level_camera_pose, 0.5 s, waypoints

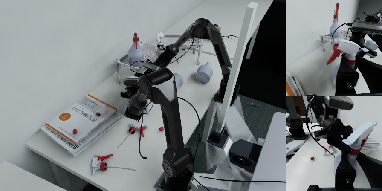R -19 709 947, -55 28 -78, -82 -5 56, 33. L -25 685 937, 4 17 99, 100 -1 -4, 30. Camera 834, 0 62 79, 100 0 0
R495677487445528422418495556033 L494671484504517599600499496030

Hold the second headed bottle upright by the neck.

R495678487444530422418495557000 L494672484504517598600499496045
